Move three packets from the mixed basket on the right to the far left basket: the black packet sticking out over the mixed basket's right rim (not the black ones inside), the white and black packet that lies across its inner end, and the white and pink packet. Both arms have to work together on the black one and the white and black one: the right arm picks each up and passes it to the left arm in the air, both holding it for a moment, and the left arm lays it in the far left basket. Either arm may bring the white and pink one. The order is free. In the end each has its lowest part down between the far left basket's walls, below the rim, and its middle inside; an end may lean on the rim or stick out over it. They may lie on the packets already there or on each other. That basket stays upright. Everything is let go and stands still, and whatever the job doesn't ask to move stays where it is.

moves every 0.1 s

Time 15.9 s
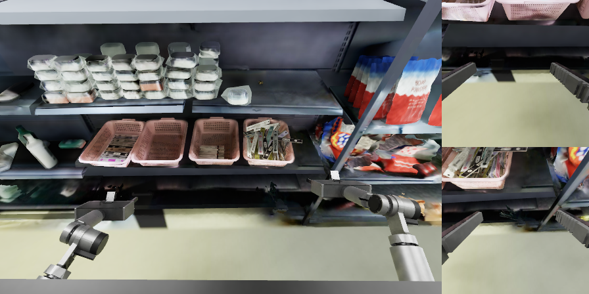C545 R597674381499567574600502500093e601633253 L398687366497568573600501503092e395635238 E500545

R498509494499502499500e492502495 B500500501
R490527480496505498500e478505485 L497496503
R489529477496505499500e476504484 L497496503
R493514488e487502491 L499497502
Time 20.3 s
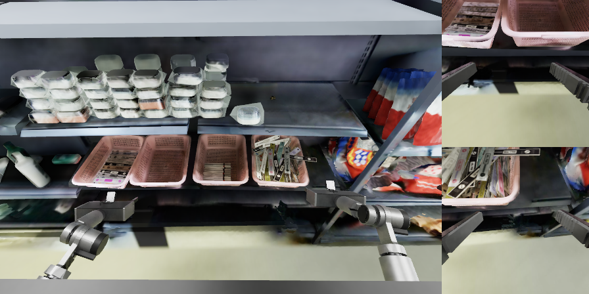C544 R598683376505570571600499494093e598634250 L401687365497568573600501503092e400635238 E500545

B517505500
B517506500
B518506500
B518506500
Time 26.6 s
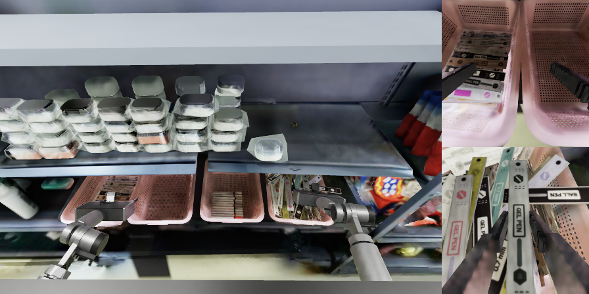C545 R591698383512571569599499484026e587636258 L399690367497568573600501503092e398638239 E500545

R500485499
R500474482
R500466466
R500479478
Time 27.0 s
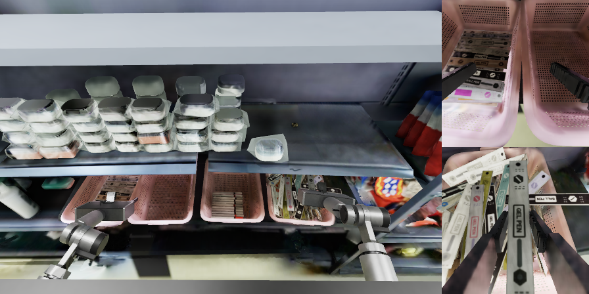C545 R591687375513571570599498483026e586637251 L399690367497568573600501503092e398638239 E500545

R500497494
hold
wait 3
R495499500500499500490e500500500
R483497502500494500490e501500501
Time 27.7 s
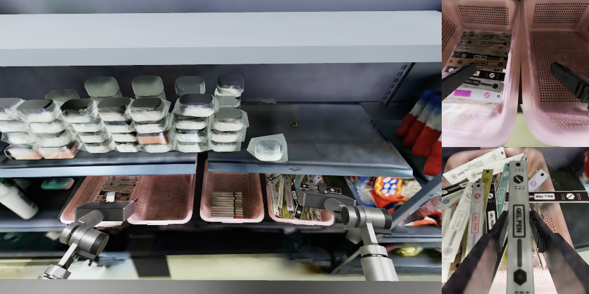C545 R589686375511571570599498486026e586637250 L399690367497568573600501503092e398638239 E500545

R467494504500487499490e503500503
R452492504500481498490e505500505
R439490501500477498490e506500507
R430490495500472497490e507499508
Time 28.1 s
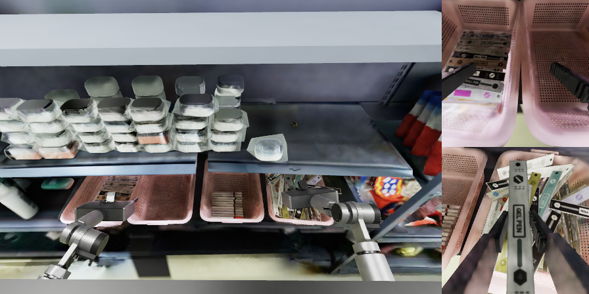C545 R566683375491571570598495517026e588637252 L399690367497568573600501503092e398638239 E500545

R422491487500468496490e509499509
R421491478501466496490e510499510
R421493468501464496490e511499510
R425495459501463496490e511498511
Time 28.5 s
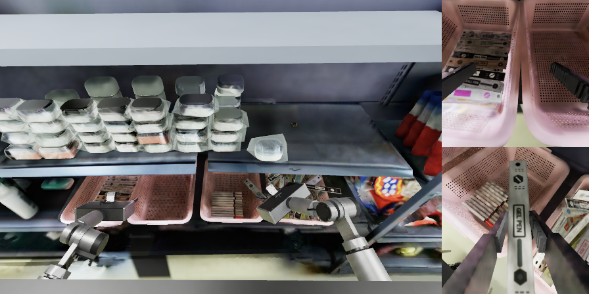C545 R532680363461572557575488565026e593637257 L399690367497568573600501503092e398638239 E500545

R433497452502463496490e511498510
R441500447502465497490e511498509
R451501445502467498490e510498509
R461502447502470498490e509497509
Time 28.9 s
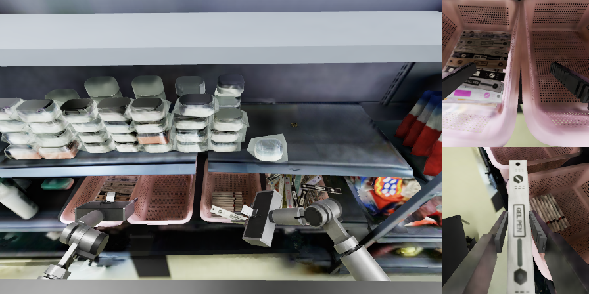C545 R508680340440573533531483594026e597636260 L399690367497568573600501503092e398638239 E500545

R471503452501474499490e508497508
R480502459501478499490e507498507
R487501469501485500490e505498505
R494501483500492500490e503499502
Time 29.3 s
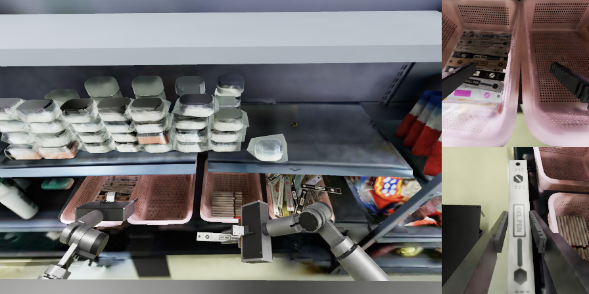C545 R500682324434573516502481598026e600635263 L399690367497568573600501503092e398638239 E500545

R498500494500497500490e501499501
hold
hold
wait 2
L502499500e500500501
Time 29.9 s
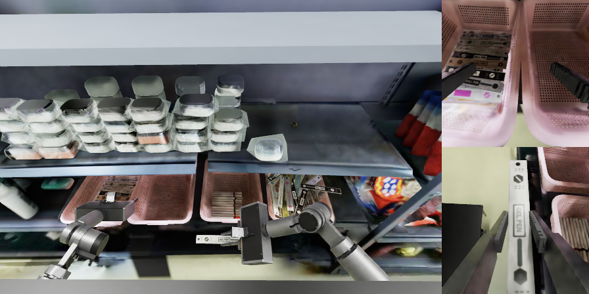C545 R500682323434573514501481598026e600635263 L399690367497568573600502503092e398638239 E500545

L508499500499503501500e499500501
L516499499498508501500e499500503
L524498497498511502500e498500503
L532498495497514502500e497499503
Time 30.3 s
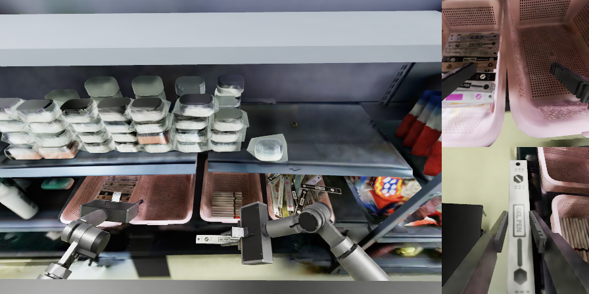C545 R500682323434573514501481598026e600635263 L407690366504571571599504490092e397638240 E500545

L539497493497517502500e497499505
L544495490497520503500e497499505
L549494486497523503500e496499506
L553492482498525503500e495499505
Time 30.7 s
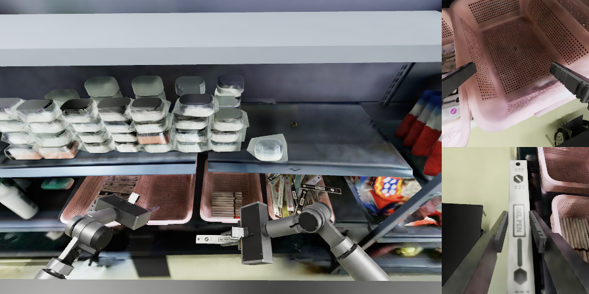C545 R500682323434573514501481598026e600635263 L428688361523574563590507458092e396638242 E500545

L555491477499527502500e496499505
L556490472500529502500e496499505
L556488467501530502500e495499505
L554486463502530501500e495499506
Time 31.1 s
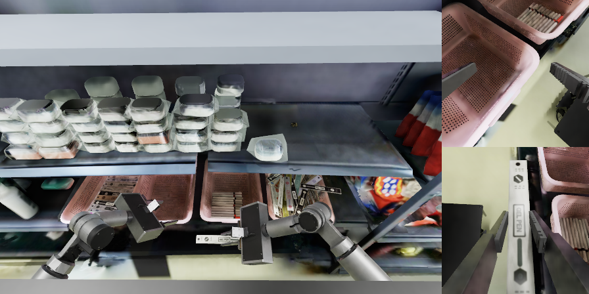C545 R500682323434573514501481598026e600635263 L449684350543575550567510426092e394637245 E500545

L550485461503530500500e496499505
L545485460504529500500e497499506
L540485460504527499500e497499505
L534485462504525499500e497499505
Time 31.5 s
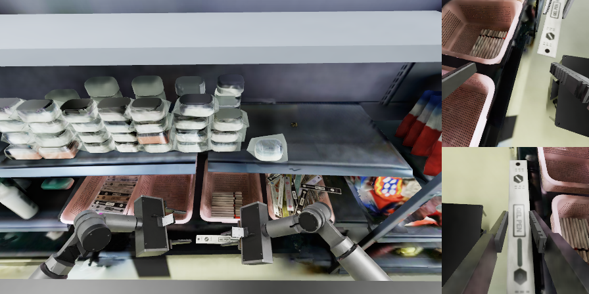C545 R500682323434573514501481598026e600635263 L471676331563572528524516404092e392637247 E500545

L526486466504521499500e497499504
L520489471504517498500e497499502
L514492479503512498500e498499501
L507495488501507499500e499499502
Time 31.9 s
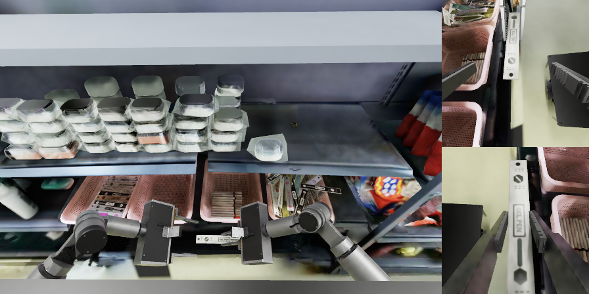C545 R500682323434573514501481598026e600635263 L479672320570569516502521402092e391637248 E500545

L502498495e500500501
hold
hold
hold
hold
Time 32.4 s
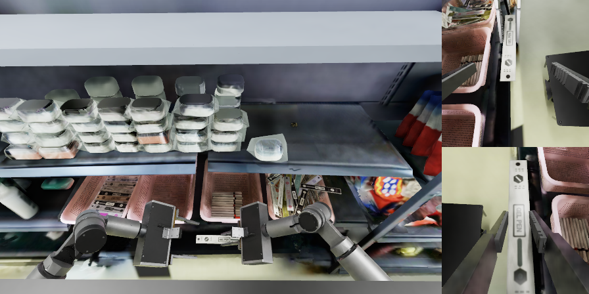C545 R500682323434573514501481598026e600635263 L479671319571569515501521402092e391636249 E500545

L505503502500500500474
L509506504500500500474
L510506504500500500483
L507503503500500500494
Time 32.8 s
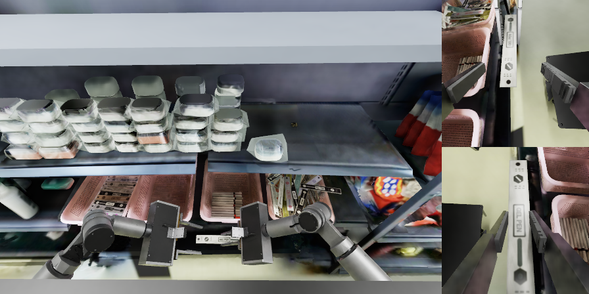C545 R500682323434573514501481598026e600635263 L482673320571569515500521402070e393637249 E500545

L506503502500500500481
L507504503500500500482
L507504503499500500491
L506503503
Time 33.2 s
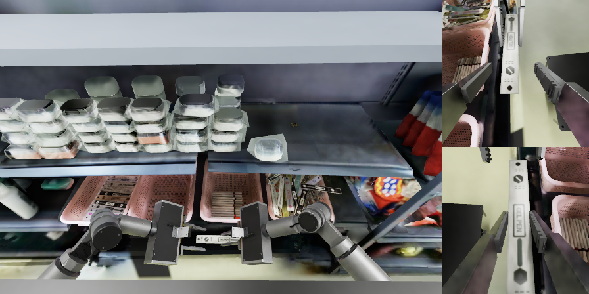C545 R500682323434573514501481598026e600635263 L485675321571569514500520402053e396637251 E500545

L505503502
L504502501
L503503502
L502504502
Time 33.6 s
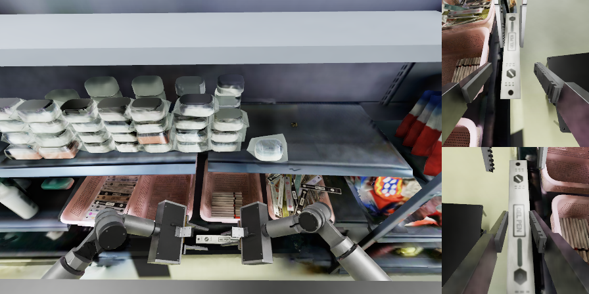C545 R500682323434573514501481598026e600635263 L487677322571569514500520402052e397637251 E500545

L502503501
L502503501
L502503501
L501503501
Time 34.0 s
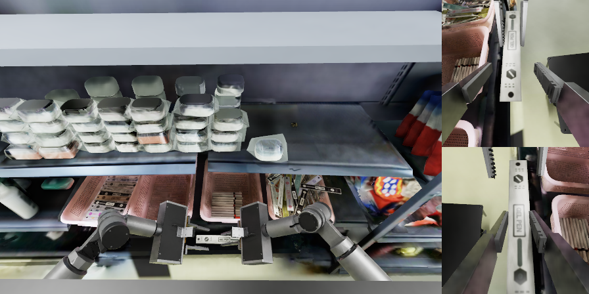C545 R500682323434573514501481598026e600635263 L488678322571569514500520402052e398637252 E500545

L501503502
L502504501
L502504501
L501503501
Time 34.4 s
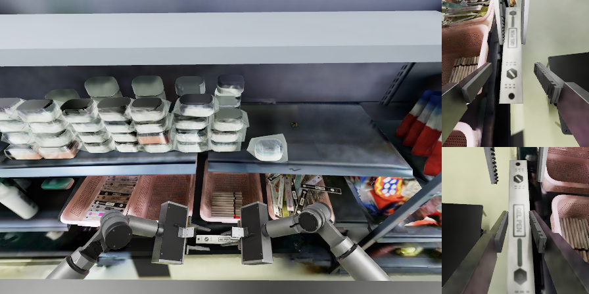C545 R500682323434573514501481598026e600635263 L488680323570570514500520402052e398637252 E500545

L501503501
L502503502
L502502501
L501501500500501500463
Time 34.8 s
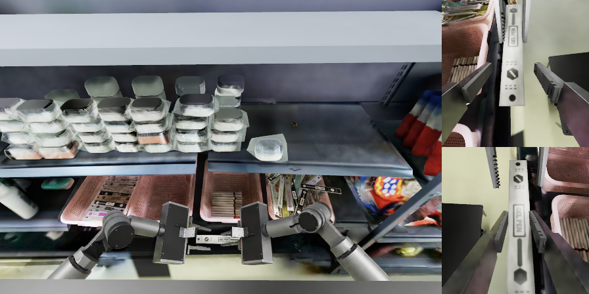C545 R500682323434573514501481598026e600635263 L489681323571569514500520402047e399637252 E500545

L500500500500501500463
L500499501500500500474
L500500500500500500487
L500500500500500500491
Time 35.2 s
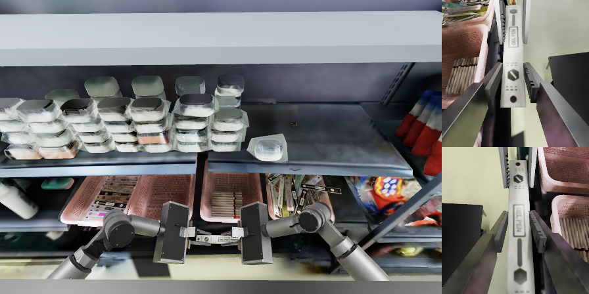C545 R500682323434573514501481598026e600635263 L489681324571569514500520402025e399637253 E500545

L500500500500500500491
L500500500500500500491
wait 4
R500500500500500500517
R500500500500500500517
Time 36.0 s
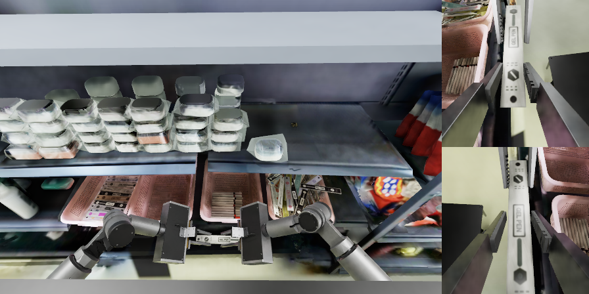C545 R500682323434573514501481598036e600635263 L489681324571569514500520402025e399637253 E500545

R500500500500500500510
hold
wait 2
R509485498
R517469497
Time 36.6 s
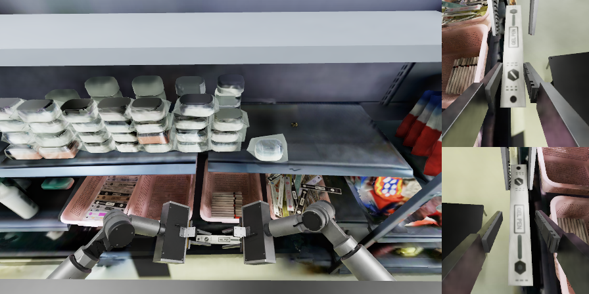C545 R502677322434573514500481598041e602635263 L489681324571569514500520402025e399637253 E500545

R511481499
R502496500
R500500499
hold
L494502506499497500490e499499501
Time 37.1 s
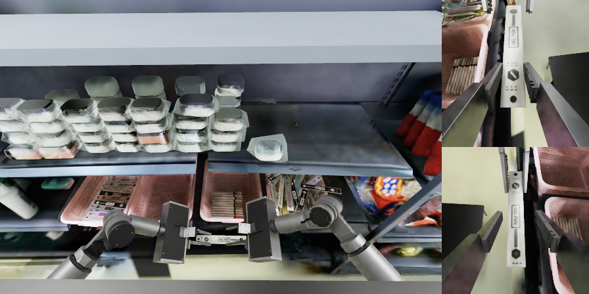C545 R504673323433573515501481598041e604634264 L489681324571569514500520402025e398637253 E500545

L478508524497489501490e496499501
L455516546495479502490e492498502
L430521563494470502490e488497502
L407523571494464501490e486496501
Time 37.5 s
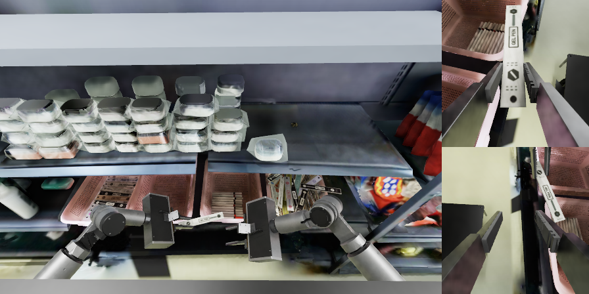C545 R504673323433573515501481598041e604634264 L465689345561573532535512407025e395636253 E500545

L388520572495459499490e485496501
L373516567496456498490e484495501
L365509556498456497490e484495502
L365502542500458496490e486495501
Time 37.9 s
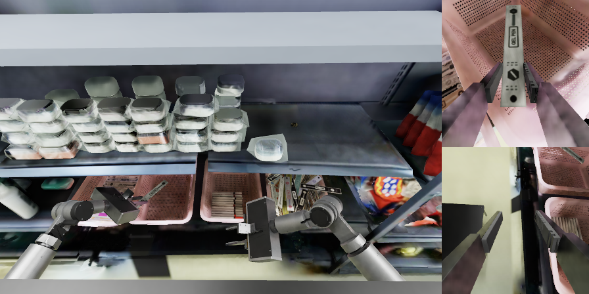C545 R504673323433573515501481598041e604634264 L410695371532574560585505448025e388634254 E500545

L374499526502462495490e488495500
L392496514503468495490e490496500
L420495506503477496490e493497501
L453495502502487498490e496498501
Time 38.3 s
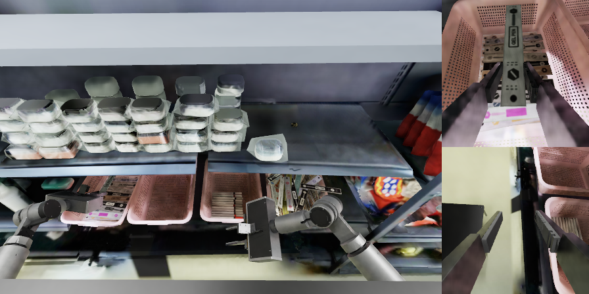C545 R504673323433573515501481598041e604634264 L368694376508570571599501488025e384633254 E500545

L483498500500495499490e498499501
L497499501
hold
hold
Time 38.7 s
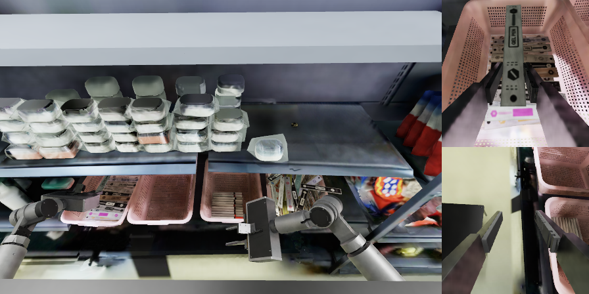C545 R504673323433573515501481598041e604634264 L366693377507570571600500491025e384633255 E500545

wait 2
L501506499
L501512499
L501514500
L501513500
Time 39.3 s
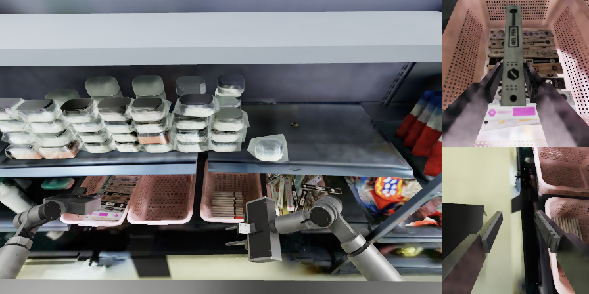C545 R504673323433573515501481598041e604634264 L366699376506570571600500491025e384633255 E500545

L501512499
L502513499501499500490
L501511500
L501511500
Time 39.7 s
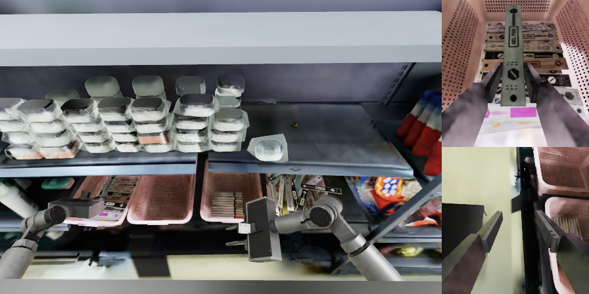C545 R504674323433573515501481598041e604634264 L366703376506570572600500492025e385633255 E500545

L501513499
L501513499
L501513500
L501512500
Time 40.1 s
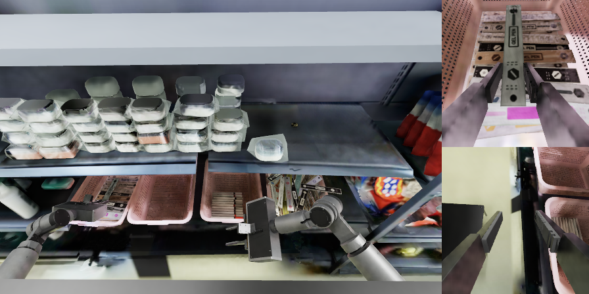C545 R504674323433573515501481598041e604634264 L367709376506570572600500492025e385633256 E500545

L501512499
L501510500
L500505500500500501514
L500500501500500501514
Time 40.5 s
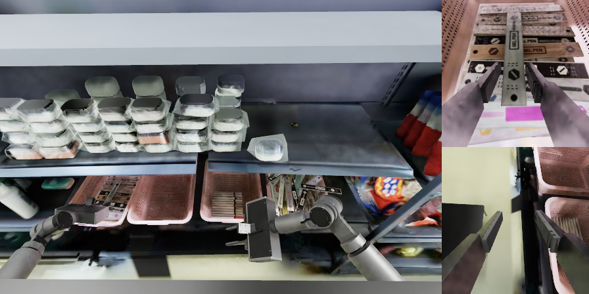C545 R504674323433573515501481598041e604634264 L367713375505570572600501492034e385632257 E500545

L500499501500500500508
hold
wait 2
L500477494500500500507
L500455488500500500507
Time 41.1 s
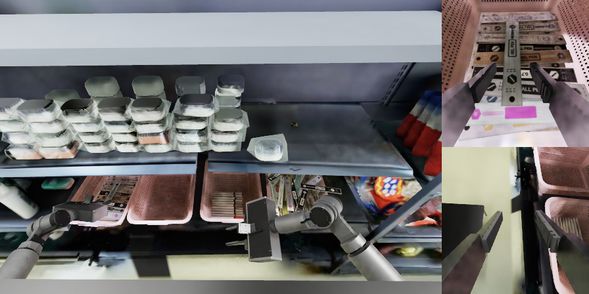C545 R504674323433573515501481598041e604634264 L368709375506570572600500491042e386633256 E500545

L500452481500500500512
L500452478500500500510
L500474487
L500495497
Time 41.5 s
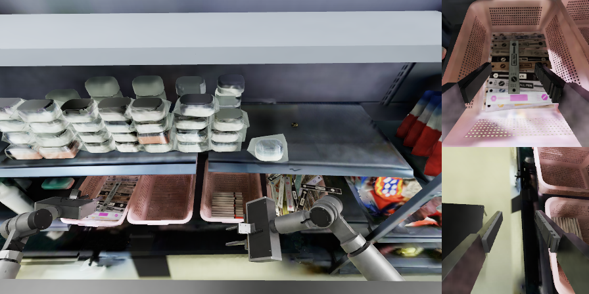C545 R504674323433573515501481598041e604634264 L367690369505569572600501492054e387635246 E500545

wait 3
R501501502500501500500e499500501
R503503508499504499500e499500501
R507505515498508499500e498500501
R511507522497513498500e498500500
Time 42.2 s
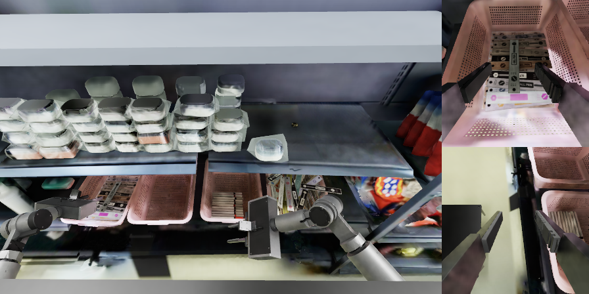C545 R506676327436575519509483598041e603634264 L367690369505569572600501492054e387635246 E500545

R515509528497516498500e497500500
R519511532497519498500e497500499
R523512535497522498500e496500499
R527512538497524499500e496500499
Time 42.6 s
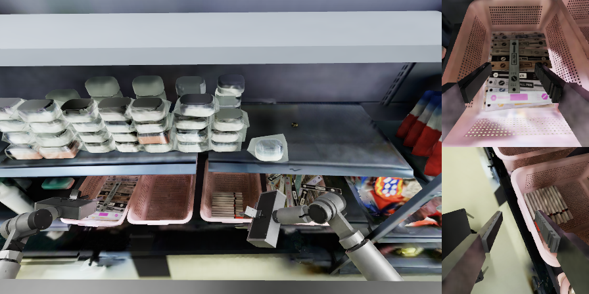C545 R515680342447577534539487591041e601634264 L367690369505569572600501492054e387635246 E500545

R532512539497525499500e495500500
R535512540498526499500e495500500
R537511539499528500500e495500499
R540510536499528501500e495500499
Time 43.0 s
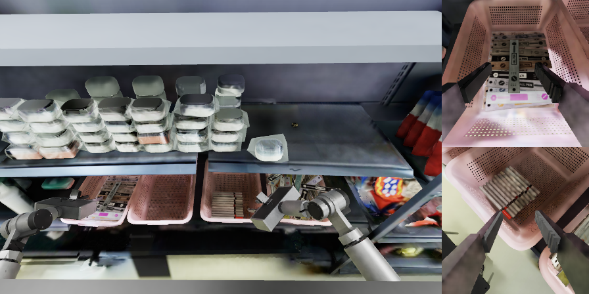C545 R531685359464579550573490567041e599635264 L367690369505569572600501492054e387635246 E500545

R541509534500527502500e495500499
R542508531501526502500e494500499
R542507528502525502500e494500499
R540506525503524502500e495500500
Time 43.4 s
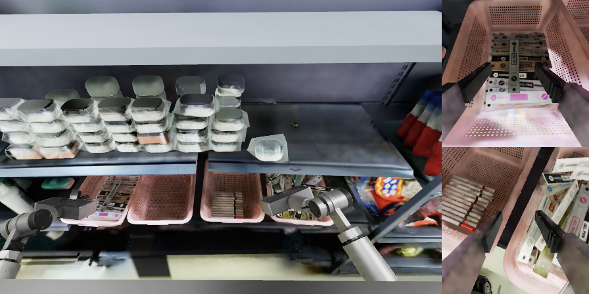C545 R547688371482577561593492537041e597635264 L367690369505569572600501492054e387635246 E500545

R538504521503522503500e495500500
R536503518503520503500e496500500
R532503514503518502500e496500500
R528502512504515502500e496500499
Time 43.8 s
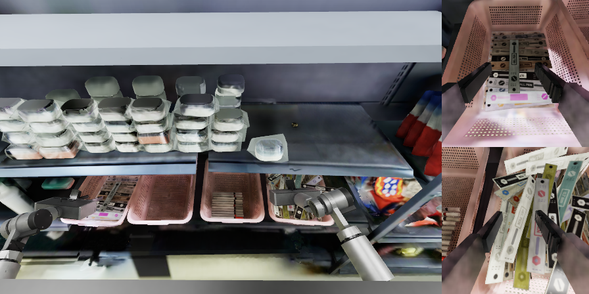C545 R562690379499574568600496506041e595635264 L367691369505569572600501492054e387635246 E500545

R523501509504512502500e497500499
R518501506502509502500e498500500
R513500505502507501500e498500500
R507500503501504501500e499500500
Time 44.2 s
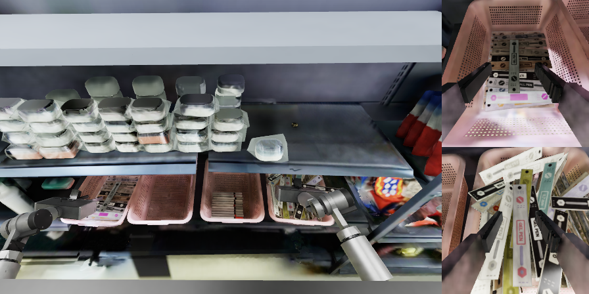C545 R571690383508570571599499489041e594635263 L367691369505569572600501492054e387635246 E500545

R502500501e500500500
hold
hold
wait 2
R501506499500500500494
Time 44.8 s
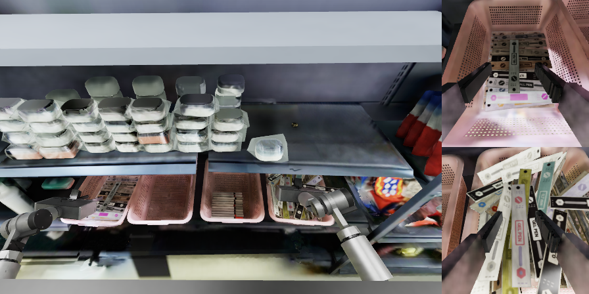C545 R571691383508570571599499489040e594635263 L367691369505569572600501492054e387635246 E500545

R501512499501499499494
R501513499
R501512498500499500500
R500510500
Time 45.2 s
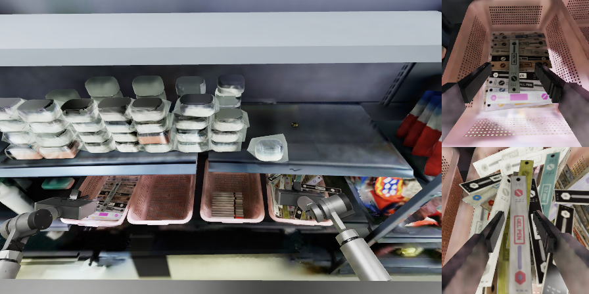C545 R572696383508570571600499490037e594635263 L367691369505569572600501492054e387635246 E500545

R500509500
R500506500
R500504500
R500502500500500500479
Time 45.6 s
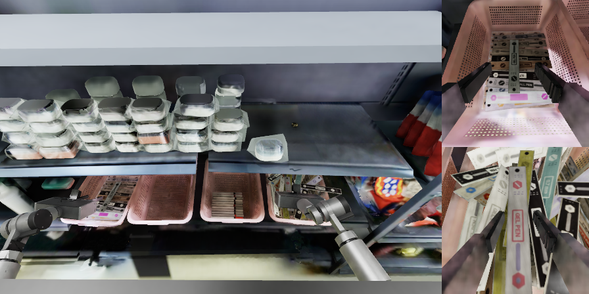C545 R572699382508570571600499491036e594635263 L367691369505569572600501492054e387635246 E500545

R500500500500500500479
R500499500500500500488
R500500500500500500490
R500500500500500500490
R500499500500500500490
R500495500
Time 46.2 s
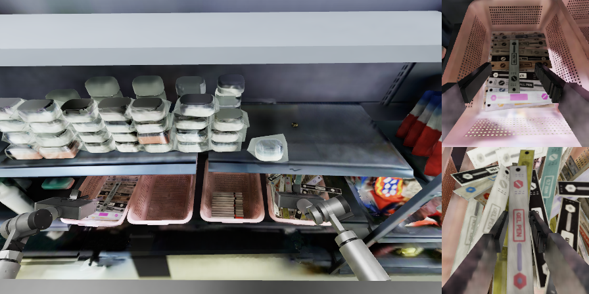C545 R572699382508570571600499491026e594635262 L367691369505569572600501492054e387635246 E500545

R500490501
R500484494
R499480487
R499476480
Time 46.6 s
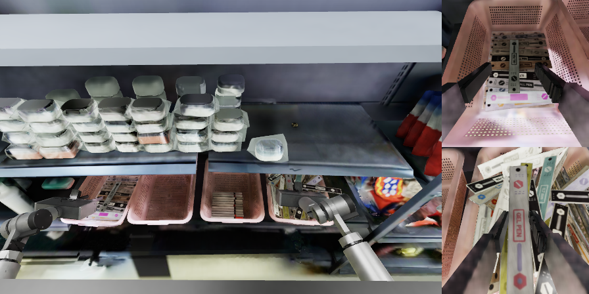C545 R571691379507570571600499491026e595636260 L367691369505569572600501492054e387635246 E500545

R500474475
R501485485
R500496496
hold
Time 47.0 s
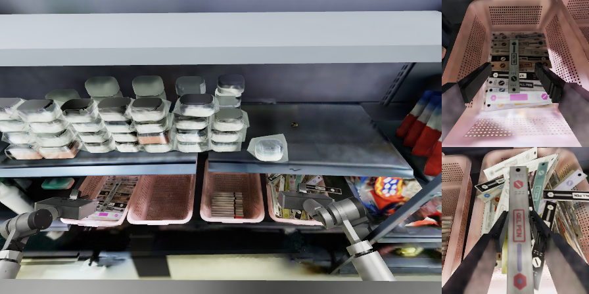C545 R571685374507570571600499491026e597637255 L367691369505569572600501492054e387635246 E500545

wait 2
R499501500e500500500
R493501498499497500490e501500501
R486501497498493499490e501499501
R479503494497489498490e500499502
R473503492497486498490e501499503
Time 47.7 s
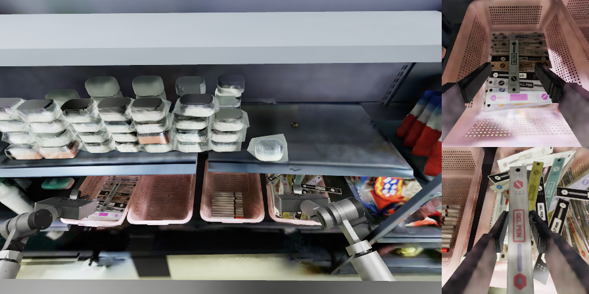C545 R564687371500572569600497504026e597637256 L367691369505569572600501492054e387635246 E500545

R468504490496484497490e501499504
R463503487496482497490e500499505
R460502485497480497490e501499504
R458502482497477497490e502499504
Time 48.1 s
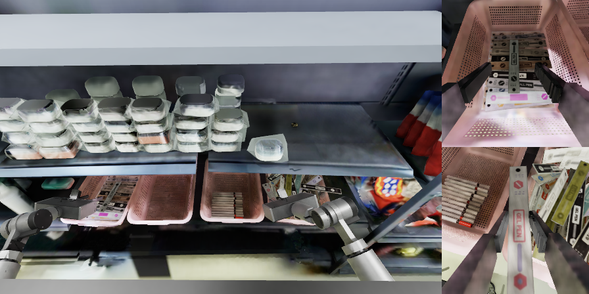C545 R550688366487576564596493529026e597637257 L367691369505569572600501492054e387635246 E500545

R456501478497475497490e502499505
R455499476498475498490e502499505
R456498474499474498490e502499505
R456496471500473499490e502499505
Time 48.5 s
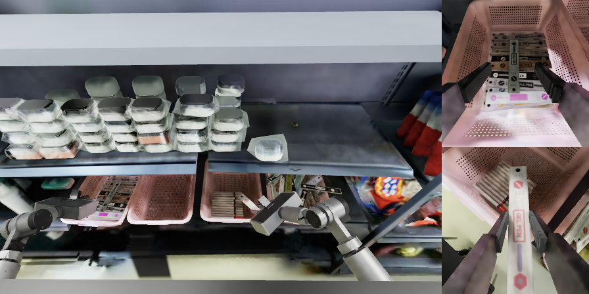C545 R531688356467579552576490564026e598636259 L367691369505569572600501492054e387635246 E500545

R458495469501473499490e502499504
R461494468502474500490e502499504
R464493468502475501490e502499504
R468493468502476501490e502498505
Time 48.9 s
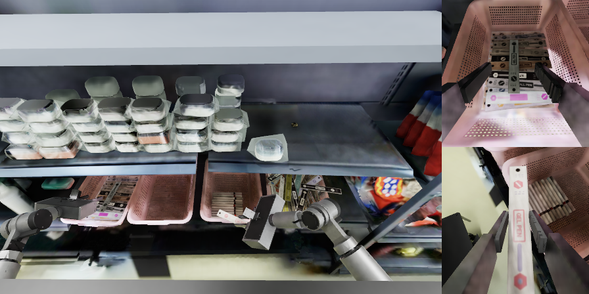C545 R512685340447578534540487591026e599636261 L367691369505569572600501492054e387635246 E500545

R472492469503477501490e502498505
R475492471504479502490e502499504
R479492474503482502490e501499503
R483493478503485502490e501499503
